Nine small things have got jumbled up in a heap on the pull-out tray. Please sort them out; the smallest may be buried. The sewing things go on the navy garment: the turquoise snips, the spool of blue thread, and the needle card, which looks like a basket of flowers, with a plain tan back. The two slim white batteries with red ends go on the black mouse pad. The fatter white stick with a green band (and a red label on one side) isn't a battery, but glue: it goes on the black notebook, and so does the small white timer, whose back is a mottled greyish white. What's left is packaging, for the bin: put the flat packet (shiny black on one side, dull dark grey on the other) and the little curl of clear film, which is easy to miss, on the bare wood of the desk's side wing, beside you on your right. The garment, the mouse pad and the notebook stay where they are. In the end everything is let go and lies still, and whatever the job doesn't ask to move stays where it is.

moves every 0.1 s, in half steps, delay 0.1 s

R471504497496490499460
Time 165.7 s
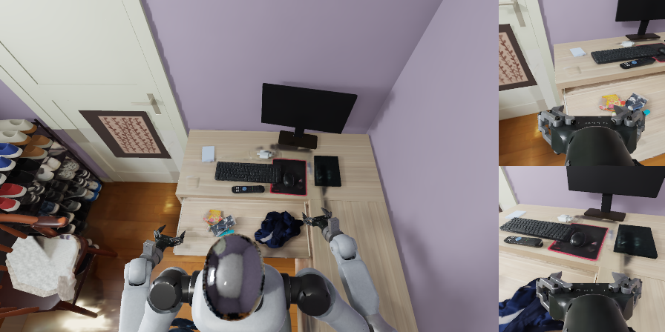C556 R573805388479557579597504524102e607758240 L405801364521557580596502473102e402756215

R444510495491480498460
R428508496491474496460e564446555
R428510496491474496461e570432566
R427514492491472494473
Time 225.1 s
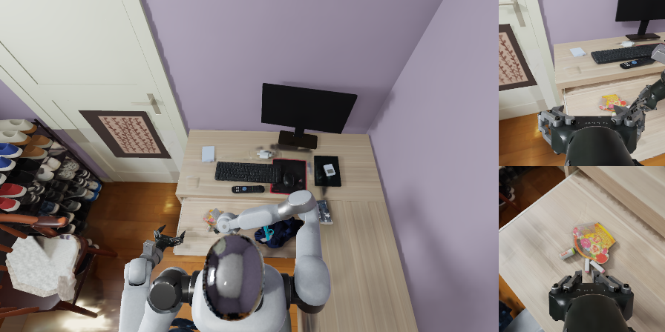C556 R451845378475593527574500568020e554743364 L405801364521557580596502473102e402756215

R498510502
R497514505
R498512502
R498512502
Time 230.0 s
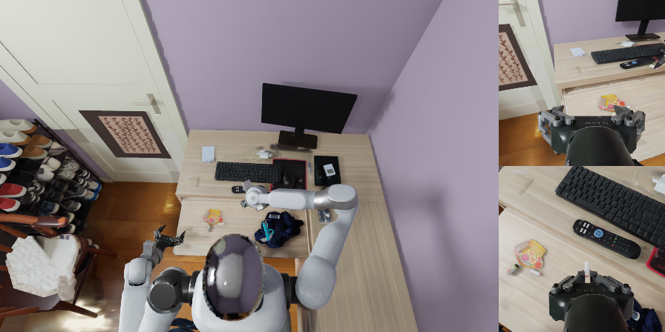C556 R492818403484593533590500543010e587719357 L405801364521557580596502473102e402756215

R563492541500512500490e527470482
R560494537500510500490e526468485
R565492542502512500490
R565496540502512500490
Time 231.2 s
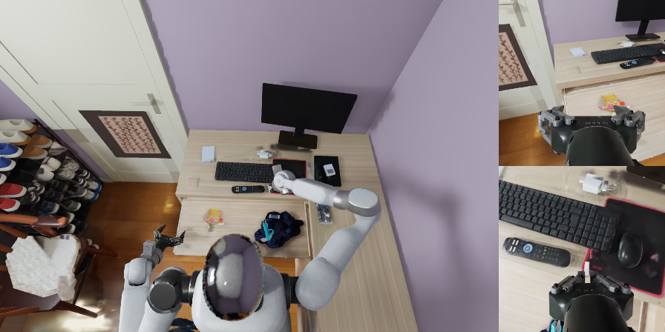C556 R531818425492593535598500520010e601710347 L405801364521557580596502473102e402756215

R532514518500506498490e493480505
R529516523502506500490
R538518525502508500490
R521512512
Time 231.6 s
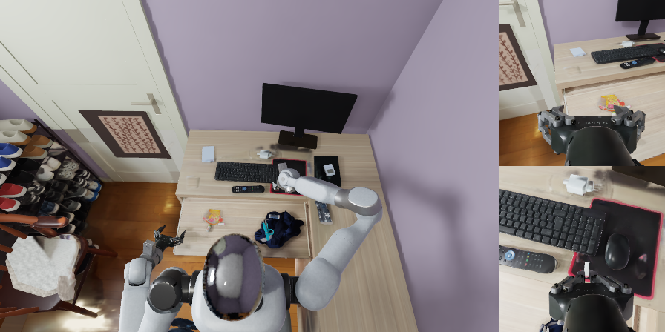C556 R536820427494593536599500516010e601709347 L405801364521557580596502473102e402756215

R512514508e489486508
R503518506e484484511
R505518507
R503514507
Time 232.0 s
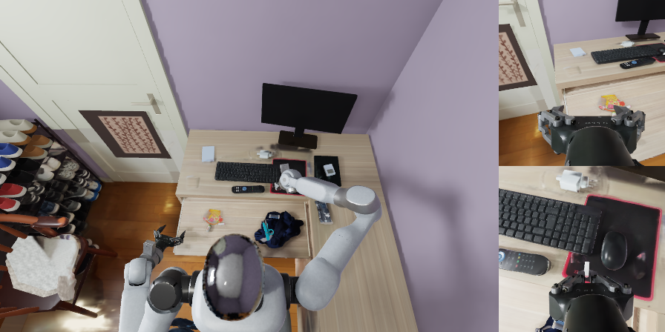C556 R538824428494593535599500515010e600708348 L405801364521557580596502473102e402756215

R503514506
R503514506
R503514506e486490511
R501510506e484486511
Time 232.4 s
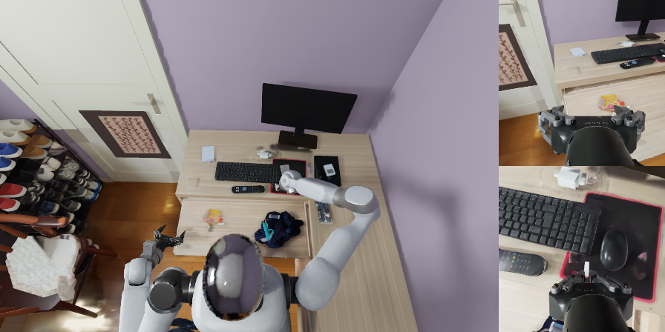C556 R539828429494593535599501515010e599709349 L405801364521557580596502473102e402756215

R501500506502502498514
R501498506502502500512
R499498504500500500510
R499498504e494492503
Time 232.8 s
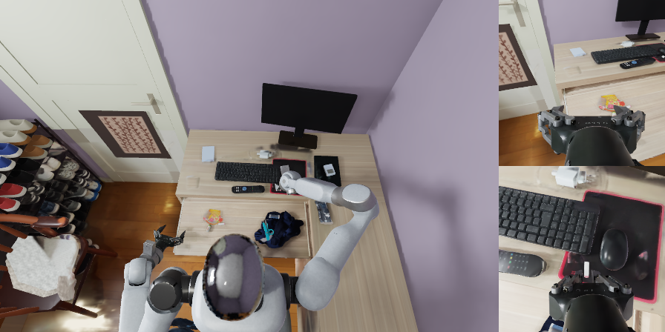C556 R539828429495593535599500514020e597707350 L405801364521557580596502473102e402756215

R499496504
R501496504
hold
hold
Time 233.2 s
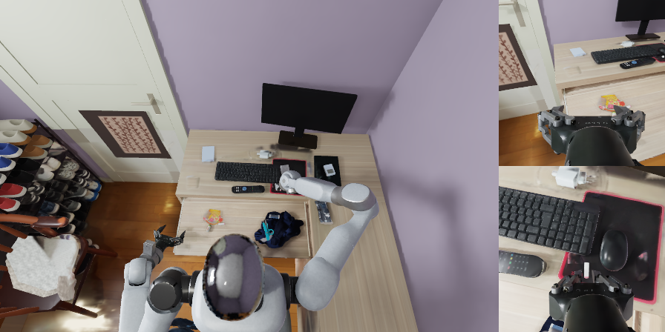C556 R539828429495593535599500514022e597706350 L405801364521557580596502473102e402756215

hold
R496472501
R494446499
R472438493502494502540
R456450484504488501540
R442468475504484501529
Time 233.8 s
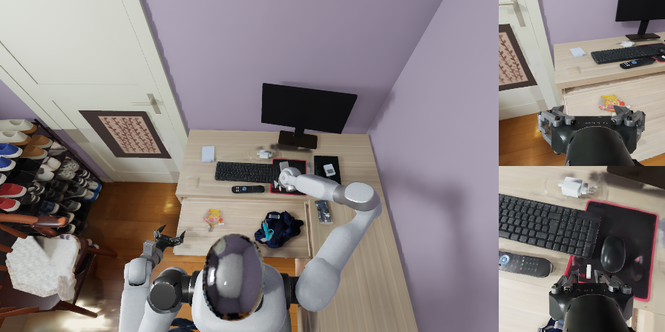C556 R536819429494593536599500516042e598702349 L405801364521557580596502473102e402756215

R436480476504484501510
R432490475502484502500e476484515
R432496475502484502500e475486517
R433500472504484499500
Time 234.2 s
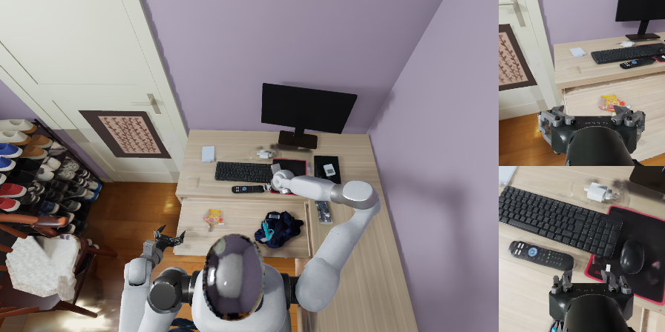C556 R523815424489592538596500527061e595699351 L405801364521557580596502473102e402756215

R433502470504484499500
R431502471502482502500
R432502473502484502500
R432504473502484502500
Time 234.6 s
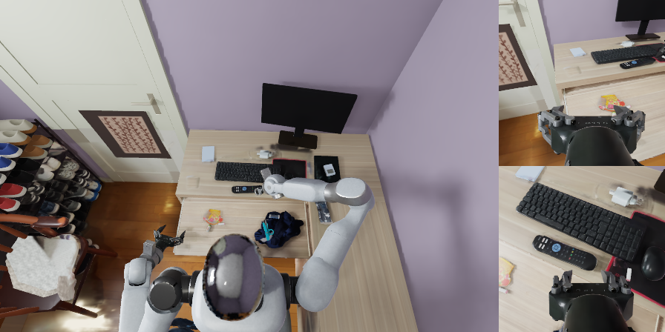C556 R509815419484591539592500538061e589699354 L405801364521557580596502473102e402756215

R429506471502482502500
R433508470502484502500
R431508471503484504500
R431512471503484504500
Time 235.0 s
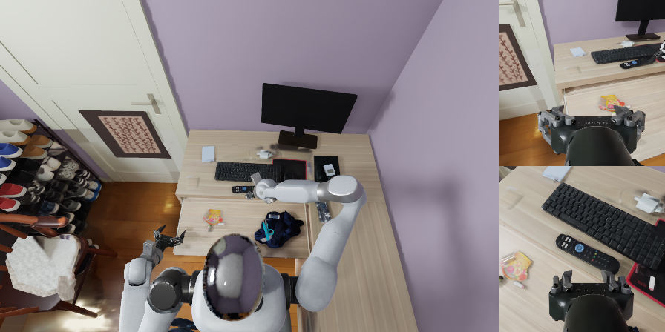C556 R497815415479590539588500547061e584700358 L405801364521557580596502473102e402756215

R433514470502484502500
R433516470502484502500
R433516472502484502500e473532518
R435520472502484502500e474538515
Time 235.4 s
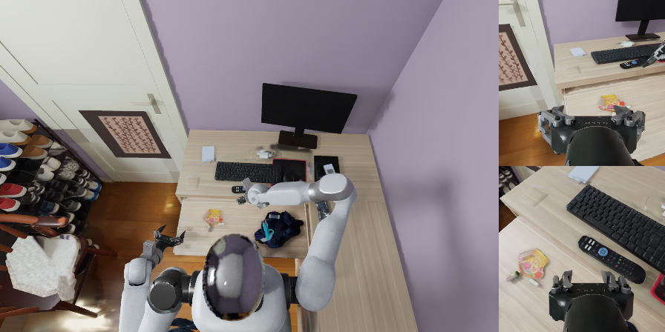C556 R484818410474588539582500557061e578702361 L405801364521557580596502473102e402756215

R435522472501486504500
R436522474501486504500
R436522476502484502500
R436522476502484502500e470546512
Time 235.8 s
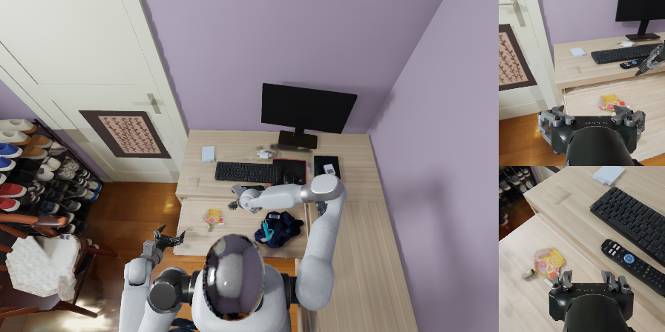C556 R469822404467587537575500566061e571710365 L405801364521557580596502473102e402756215

R436524476503486504500e475554509
R438526473501486504500
R436524474501484504500
R437522478503486504500
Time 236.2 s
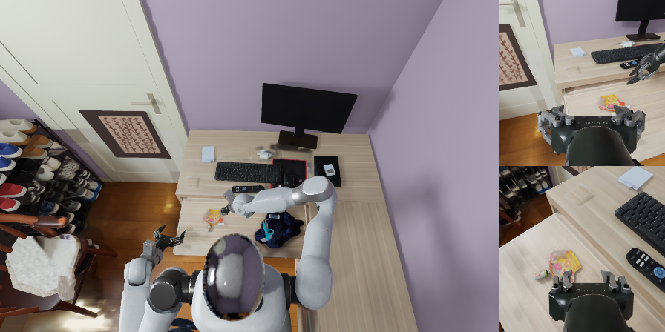C556 R456826399461585535567500574061e565718366 L405801364521557580596502473102e402756215

R441526477502486502500e470552504
R464518483500490500500e487546498
R467516486498494502500
R464516491502492502500
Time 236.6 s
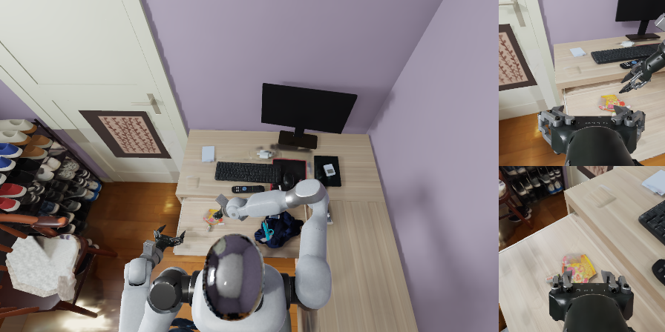C556 R448830396458585533561500579061e560724367 L405801364521557580596502473102e402756215

R462518485500492502500
R478514490e493528497
R485514497500496502500e497532496
R485516497
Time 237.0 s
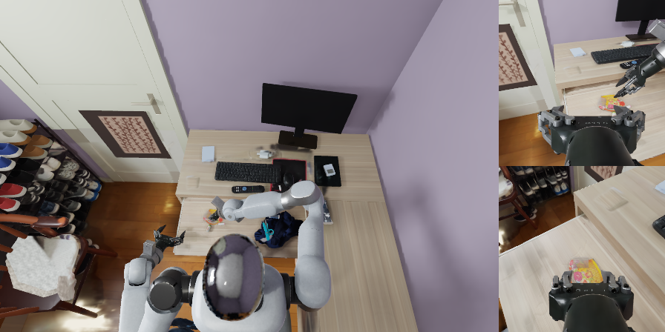C556 R442833394455584531558500582061e556728367 L405801364521557580596502473102e402756215

R490518500
R487514498
R489514496500498500500
R489512496
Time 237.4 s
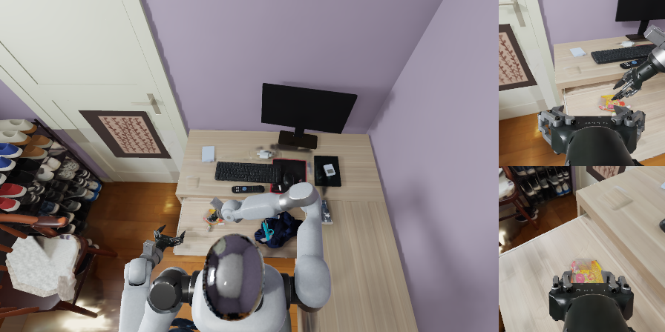C556 R439835394454583531557500582061e555732367 L405801364521557580596502473102e402756215

R489514496e497526494
R491512498500498500500e499526494
R495508497
hold
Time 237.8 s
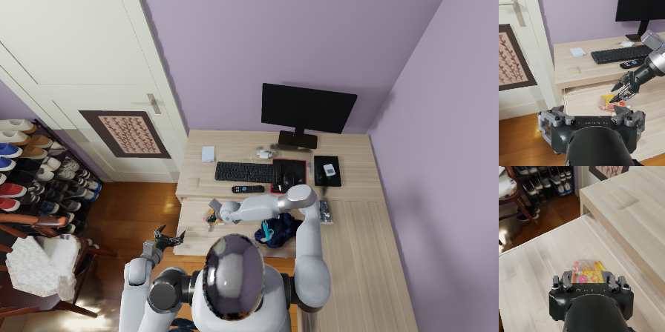C556 R438837394454583531556500583061e554734366 L405801364521557580596502473102e402756215

hold
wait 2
R489516508
R478534514
R476540515
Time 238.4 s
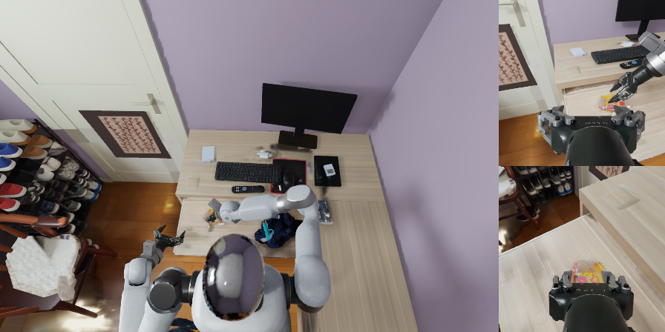C556 R436839395454583530556501583061e552736366 L405801364521557580596502473102e402756215

R480540514
R486530511e484536491
R489522508e492534489
R491514504
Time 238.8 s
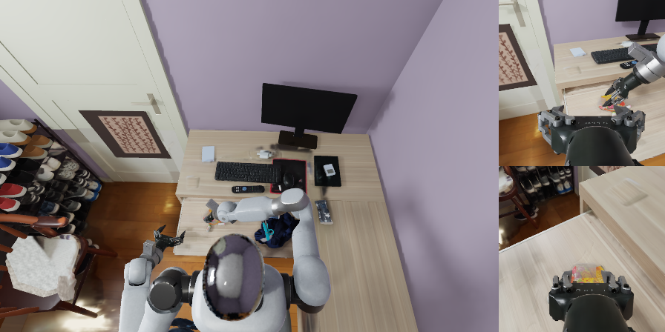C556 R433846397454583531556500583061e547741365 L405801364521557580596502473102e402756215

R493510505
R496504501500500500471
R498502498500500500471
R500500498500500500480
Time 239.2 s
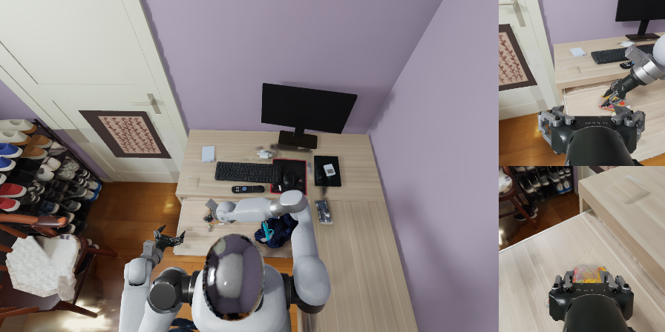C556 R432848398454583531556500583044e546743364 L405801364521557580596502473102e402756215

R500500498500500500490
R500500498500500500490
R500500498500500500490
R498486498
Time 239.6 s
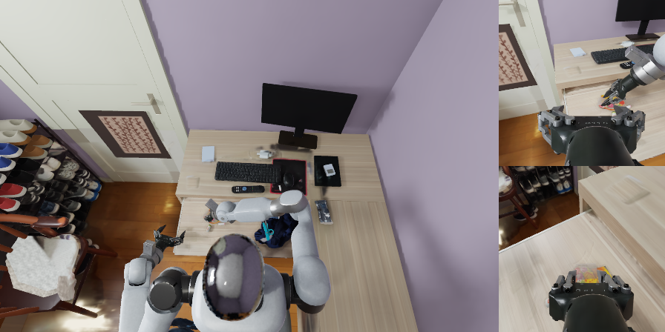C556 R432848398454583531556500583043e547743364 L405801364521557580596502473102e402756215

R498470498
R498444502
R501430504
R499452504e515486503
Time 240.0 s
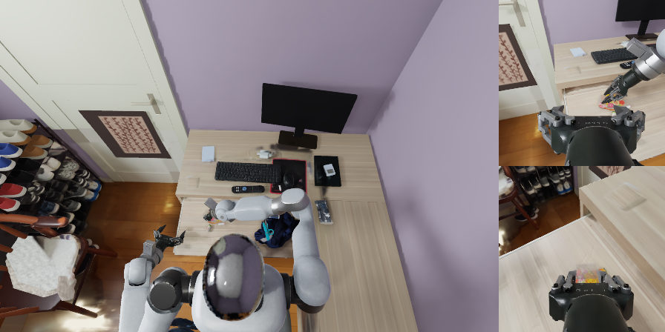C556 R432841398455584530556501583043e548741365 L405801364521557580596502473102e402756215

R498482502e508500498
hold
hold
hold
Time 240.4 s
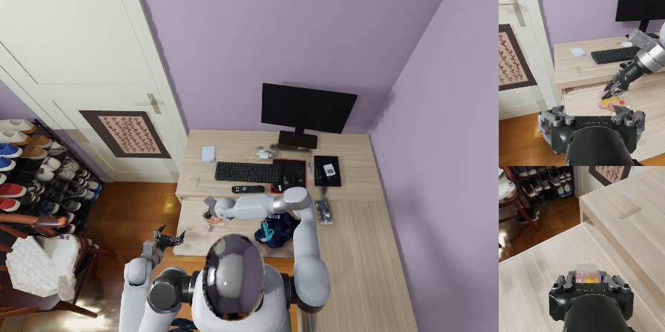C556 R432837398454583530556501583043e550739366 L405801364521557580596502473102e402756215

hold
R524480499502502500490
R547460499502506500490
R559450499500508500490
R556448497500508500490
R558454497500508500490
